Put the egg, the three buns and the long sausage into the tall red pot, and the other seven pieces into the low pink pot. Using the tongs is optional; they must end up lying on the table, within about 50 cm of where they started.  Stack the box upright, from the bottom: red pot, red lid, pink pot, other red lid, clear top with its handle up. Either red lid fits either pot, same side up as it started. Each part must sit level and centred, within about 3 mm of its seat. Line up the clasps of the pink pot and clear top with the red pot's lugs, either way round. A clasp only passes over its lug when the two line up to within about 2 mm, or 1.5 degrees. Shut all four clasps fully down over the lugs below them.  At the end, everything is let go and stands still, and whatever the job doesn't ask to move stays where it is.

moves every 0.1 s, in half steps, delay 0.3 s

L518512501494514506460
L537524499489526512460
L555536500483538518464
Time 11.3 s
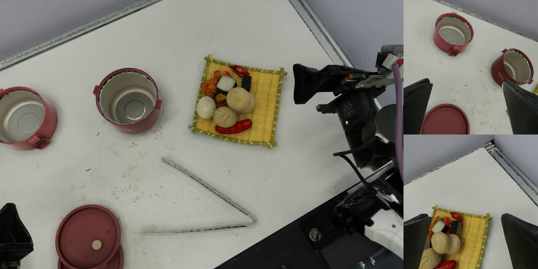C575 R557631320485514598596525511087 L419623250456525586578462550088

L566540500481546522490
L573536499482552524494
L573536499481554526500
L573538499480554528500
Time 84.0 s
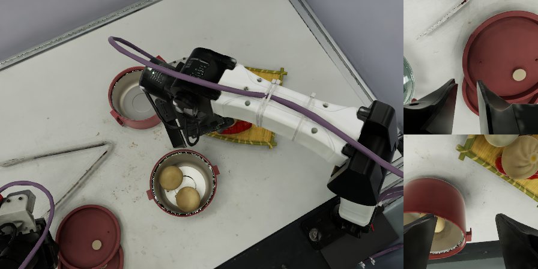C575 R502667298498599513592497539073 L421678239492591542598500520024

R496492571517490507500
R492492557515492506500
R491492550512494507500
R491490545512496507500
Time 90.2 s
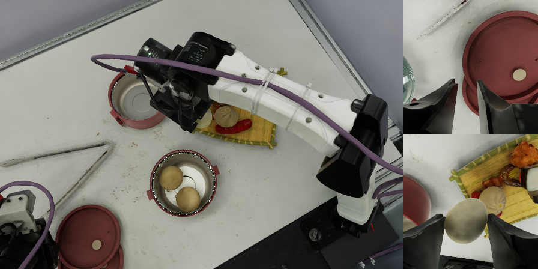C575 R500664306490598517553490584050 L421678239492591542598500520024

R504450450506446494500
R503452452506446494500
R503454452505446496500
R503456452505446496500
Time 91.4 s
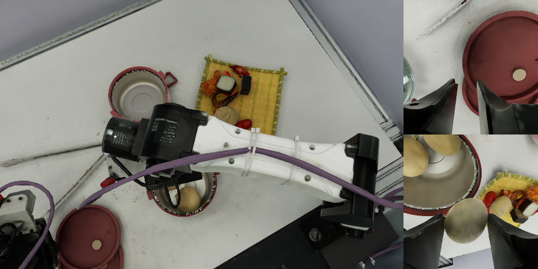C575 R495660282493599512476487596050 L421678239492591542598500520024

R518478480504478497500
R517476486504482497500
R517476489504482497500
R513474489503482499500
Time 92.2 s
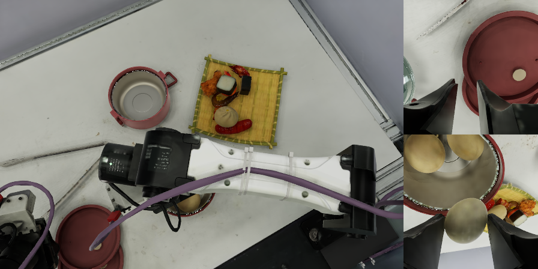C575 R495661276495599511455488588050 L421678239492591542598500520024

R518474505
R519474503
R519474503
R516476504
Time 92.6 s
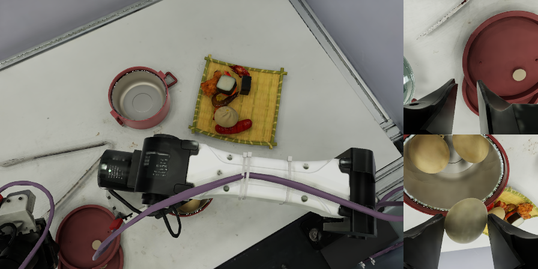C575 R495662275495599511451488586050 L421678239492591542598500520024

R513480505
R509492505
R503500504
R499504502
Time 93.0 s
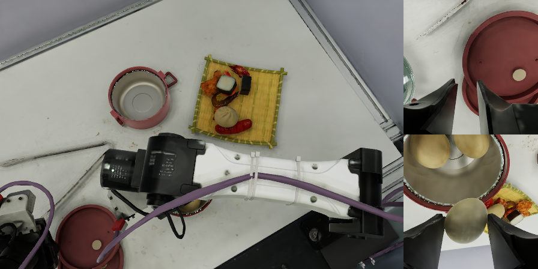C575 R496659275494599511450487586050 L421678239492591542598500520024

R499504502
R497504501
R497504501
R497504501
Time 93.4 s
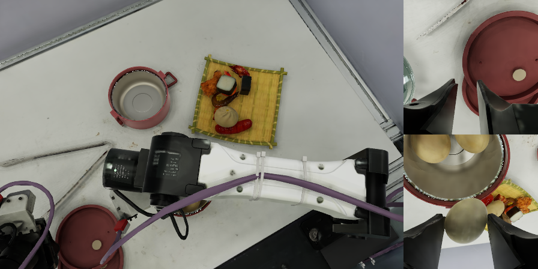C575 R497658275494599512450487586050 L421678239492591542598500520024

R497504501
R497504501
R497504501
R497504501
R497504501
R498504499
R498504499
R498504499
R497504501
R497504501
R497530501
R497558501
R499584502
R494586503
R485564506501500510500
R480556507501500514500
R483558507502500513500
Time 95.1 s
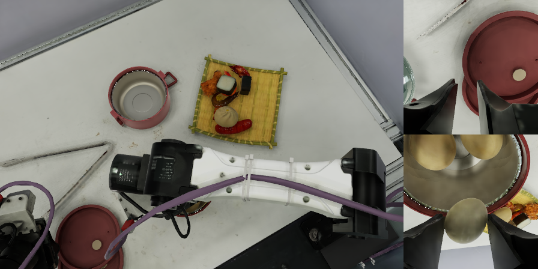C575 R499668274500599511450490586050 L421678239492591542598500520024

R485556508502502513500
R485550508501502510500
R485528508501502510500
R485512508502502508500
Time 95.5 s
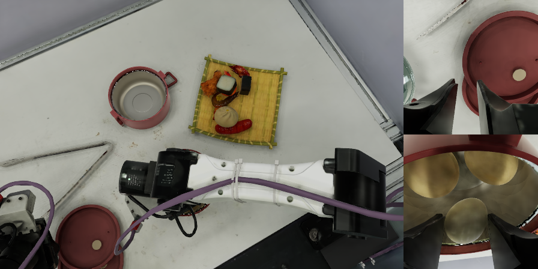C575 R499680274499599511449490586050 L421678239492591542598500520024

R490504506502502505514
R494502506501502503509
R494504506501502503507
R501504503
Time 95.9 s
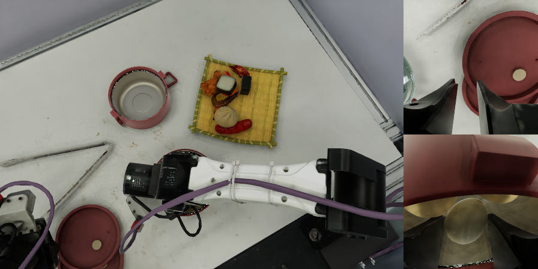C575 R498684275495599511450488585051 L421678239492591542598500520024

hold
hold
hold
R500470500
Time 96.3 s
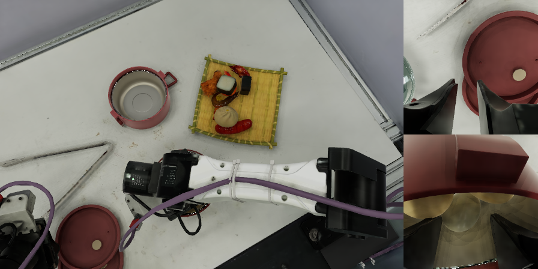C575 R497684275494599512450487586060 L421678239492591542598500520024

R500438500
R502390501
R499350502
R513352518499516506500
R535374533495530504500
R557414549491544504500
R559434555491552509500
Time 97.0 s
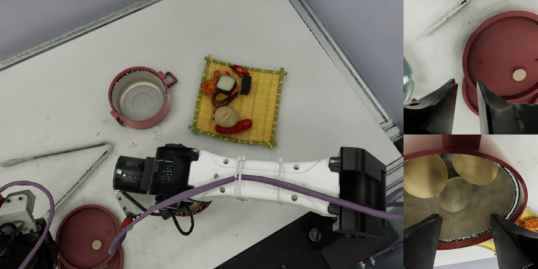C575 R494672276492599512451485586059 L421678239492591542598500520024

R551446553490554515500
R540452547491554520500
R537462545490554522516
R537472545489556521516
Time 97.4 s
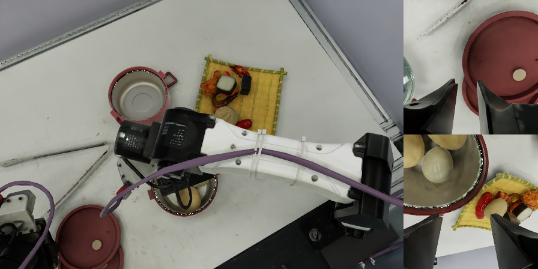C575 R500663285494599513469486594059 L421678239492591542598500520024

R531478547489556524513
R526478548491556525500
R523480549493556526500
R521480550494554528500
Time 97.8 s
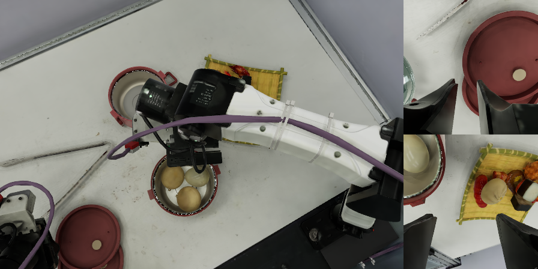C575 R507660295491599512496487599074 L421678239492591542598500520024

R516492545495550527500
R511502538496544525500
R503504531497538523500
R496498520497526521500
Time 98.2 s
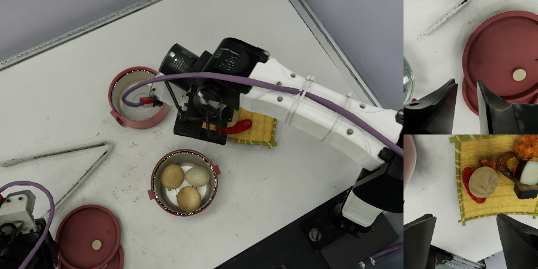C575 R512661304488599512524491597075 L421678239492591542598500520024

R491492516500522521500
R491490513501518519500
R492488511501516519500
R493486512502514517500
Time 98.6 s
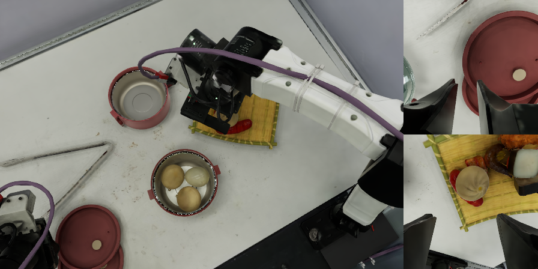C575 R515666310486598512541494591075 L421678239492591542598500520024

R493484512502514517500
R494484511502512517500
R494484511500512516500
R493482508501510514500
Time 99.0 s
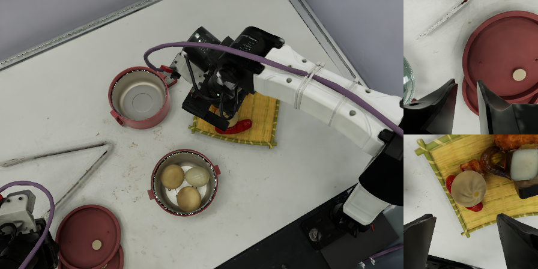C575 R516669312485598513547496588075 L421678239492591542598500520024

R490476506501508514500
R488476500502504513500
R490476497502502513500
R492476498501502510500
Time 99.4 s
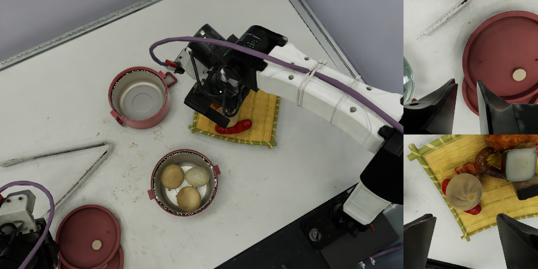C575 R517670313484598513552497586075 L421678239492591542598500520024

R492474498501502510500
R491474500501502510500
R493478501502502508500
R495486502
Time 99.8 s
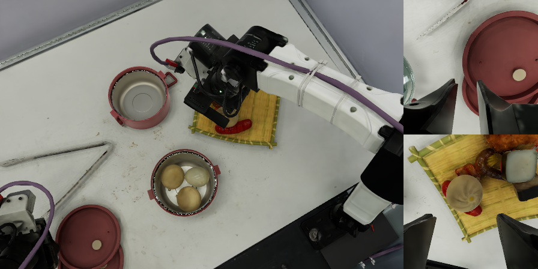C575 R516670313482598513552498585075 L421678239492591542598500520024

R496494503
R498498504
R498500504
R498500504
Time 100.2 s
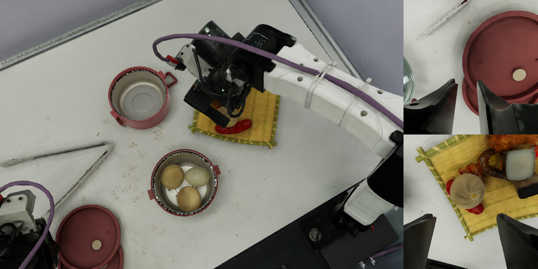C575 R516667313479597514553499585075 L421678239492591542598500520024

R498500504
R498500504
R498500504
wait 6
R500508500500516500500
R502514501500532500500
R503520499498546499500
R510526499499556497500
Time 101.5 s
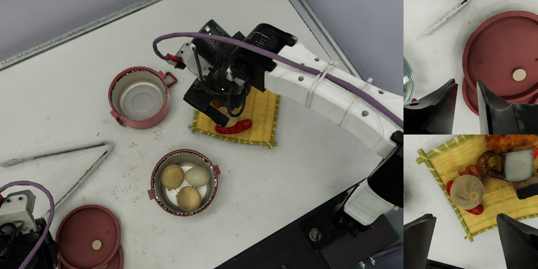C575 R515667313478596515554499584075 L421678239492591542598500520024

R514534496498560495500
R517540493497562494500
R517538493498564495500
R516538495498564495500
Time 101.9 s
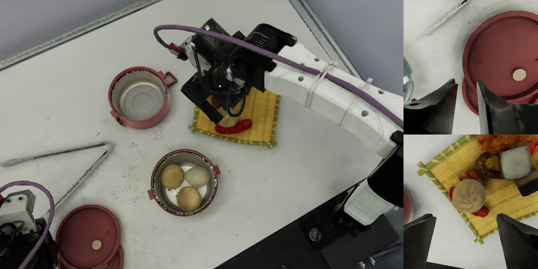C575 R514667314479596519569501573075 L421678239492591542598500520024

R517540493498564495500
R517538493499564493500
R517542493498566492500
R520542493498566492500
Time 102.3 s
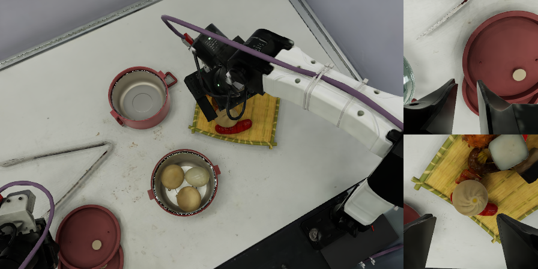C575 R515670314485596523586501550075 L421678239492591542598500520024

R519556490497560489500
R523570487495556488500
R520584488496540486500
R518592487498524487500
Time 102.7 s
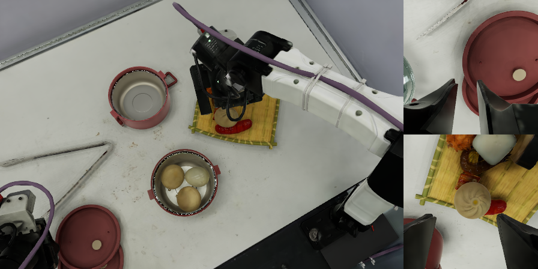C575 R515672315490596527597503523075 L421678239492591542598500520024

R515572490500512488500
R512552491500506491500
R510532494500504491500
R512528491500502491500
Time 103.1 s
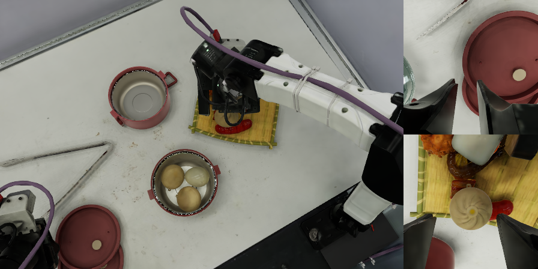C575 R517680315497596526600502504075 L421678239492591542598500520024

R517528489498500487500
R518528487498500487500
R518524487498500487494
R515518490499500490494
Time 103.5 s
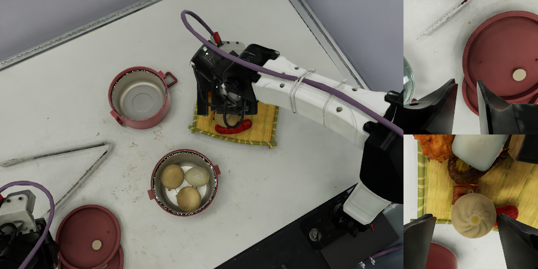C575 R516682315496596527600503502075 L421678239492591542598500520024

R508510493498500495488
R505502498499500497488
R504500497498500499488
R504500497498500499488
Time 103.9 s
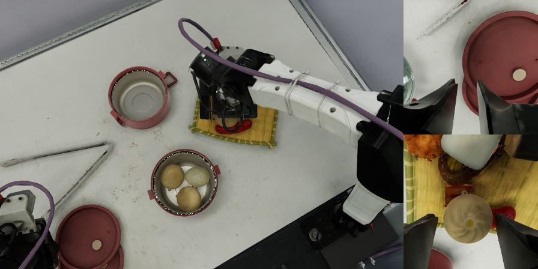C575 R517685314501596527600499502069 L421678239492591542598500520024

R504500497498500499488
R502500496498500499488
R502500496498500499488
R501500498498500499488
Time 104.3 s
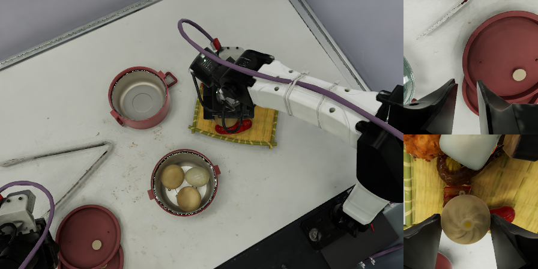C575 R518685314501596527600498502054 L421678239492591542598500520024

R501500498500500500488
R500500500500500500494
R500500500500500500494
R500466500500500500494
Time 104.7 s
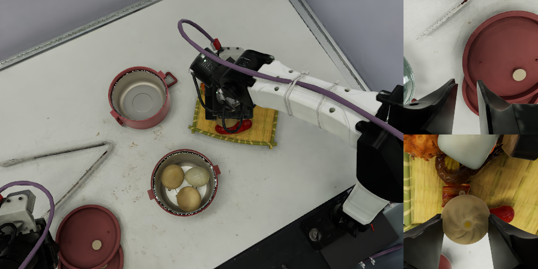C575 R518685314502596526600498502049 L421678239492591542598500520024

R501432503500500500504
R493392496501488503500
R481358492504478509500
R478364477505462512500
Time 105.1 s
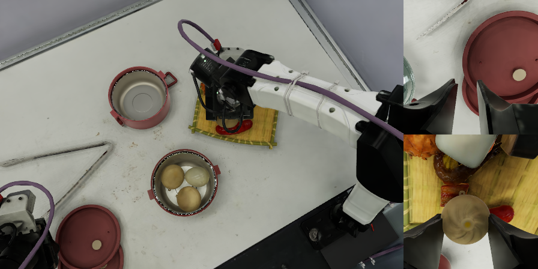C575 R519684313503597525600496502049 L421678239492591542598500520024

R478374461505450512500
R476392453504442514500
R471406452505438516500
R468420455505436516500
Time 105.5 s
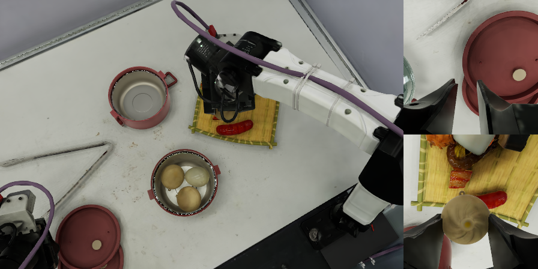C575 R516671313500596526599497510049 L421678239492591542598500520024

R465428456506436519500
R459434457507436520500
R458440459508436523500
R456448460507434524500
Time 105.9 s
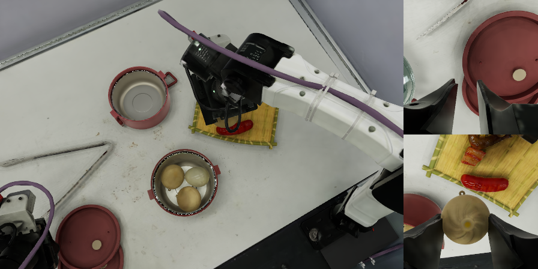C575 R514662306491596525593499536049 L421678239492591542598500520024

R455454462508434527500
R453462461508434527500
R454470459507434524500
R452470458507434524500
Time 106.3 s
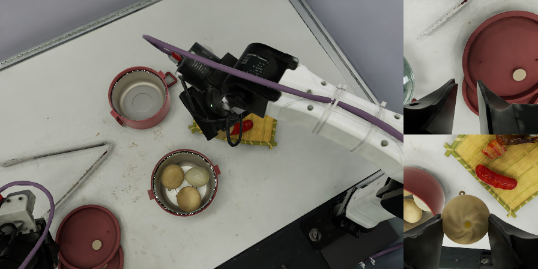C575 R510658299481596521580502560049 L421678239492591542598500520024

R450470459506434526500
R452470458508434527500
R452468458507434529500
R451466455507434529500
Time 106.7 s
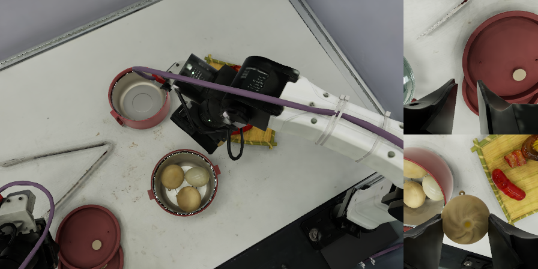C575 R507658293472595514559506580049 L421678239492591542598500520024

R450466457507434529500
R450466454505432528500
R451468455504432530500
R452470454504432530500
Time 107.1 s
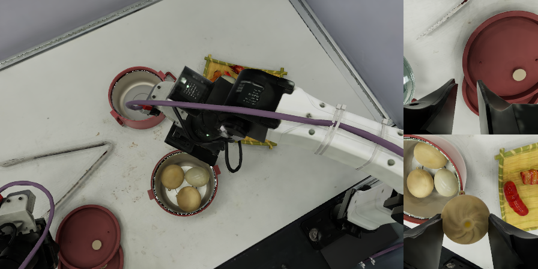C575 R503658287465594506535507593049 L421678239492591542598500520024

R450470454504432530500
R449476452504432527500
R447480451504432527500
R447486451502432526500
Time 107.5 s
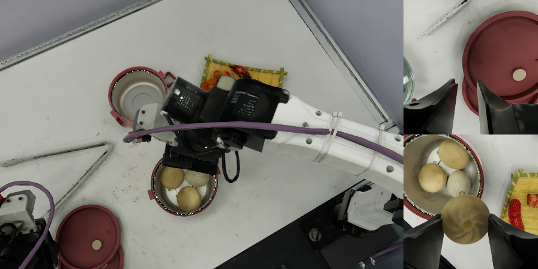C575 R499657282460592496507508599049 L421678239492591542598500520024

R444488452501432528500
R450484466500448525500
R451482469499452527500
R452478471499456527500
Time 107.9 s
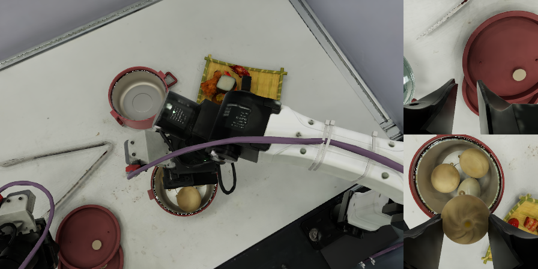C575 R496658275459590485478507597049 L421678239492591542598500520024

R451478469499458527500
R452476471498464524500
R454474475498468524500
R455474478498470524500
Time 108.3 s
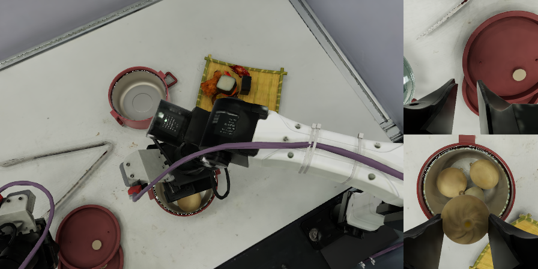C575 R494660271461589477459506591049 L421678239492591542598500520024

R459476475497470523500
R458476473497470523500
R459476475495472522500
R461474479496478520500
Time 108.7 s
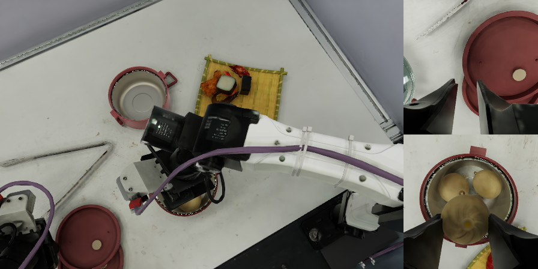C575 R492661269461588472449504586049 L421678239492591542598500520024

R466470484496482520500
R469470486495486518500
R469470486495488518500
R471470486495490518500
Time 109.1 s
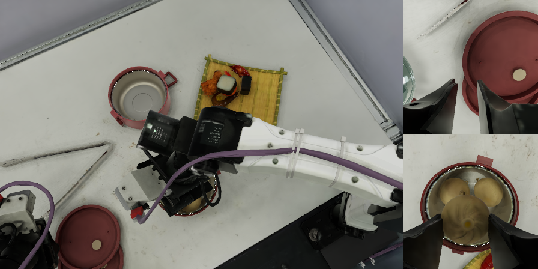C575 R491662267462587469441503581049 L421678239492591542598500520024

R475474487494492515500
R482484490496494511500
R489488496498498508500
R494492499
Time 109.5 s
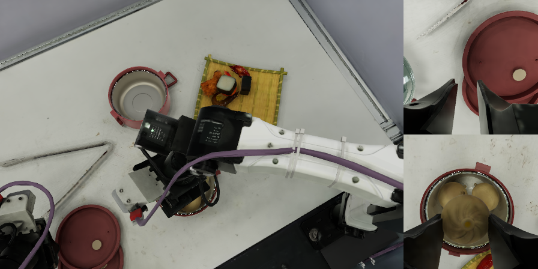C575 R489660267460586467438502579049 L421678239492591542598500520024

R497496501
R499496502
hold
hold
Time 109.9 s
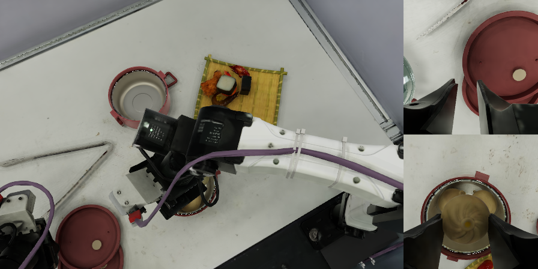C575 R487659266458583465437501577049 L421678239492591542598500520024

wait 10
R501522498
R499546497
R498576495
R499600493
R495582497
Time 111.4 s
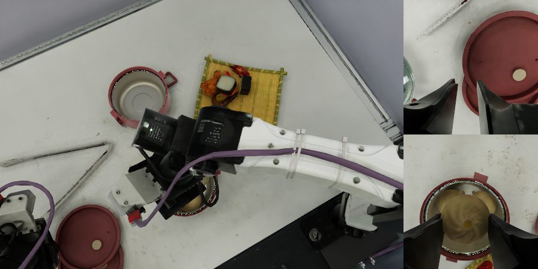C575 R486659265457583465437500578049 L421678239492591542598500520024

R489574499
R486570501
R494580499
R500586500
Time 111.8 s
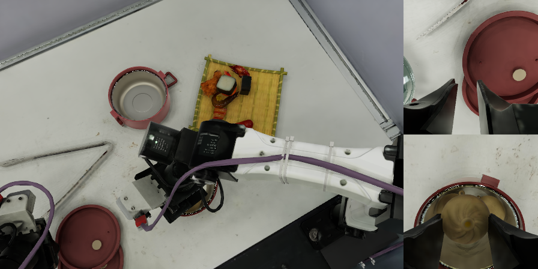C575 R487669264457583465437500577049 L421678239492591542598500520024

R502572501499500493500
R504558502499500493500
R504546500499500493515
R505540498498500492515
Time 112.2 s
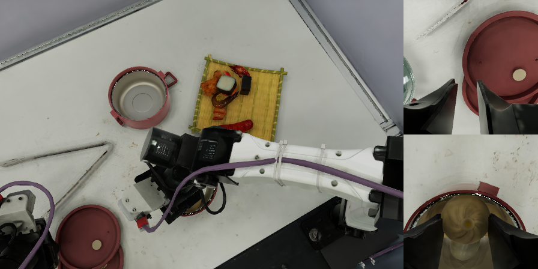C575 R485675264455582466437498578049 L421678239492591542598500520024

R507540499498500492512
R510540499498500492500
R511538497498500492500
R510528499498500492500
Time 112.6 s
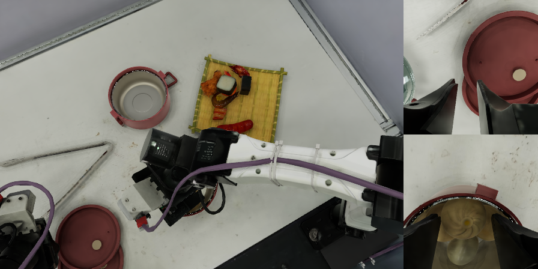C575 R484676264454582466437497578063 L421678239492591542598500520024

R504512500
R503474499
R503442499
R504398502
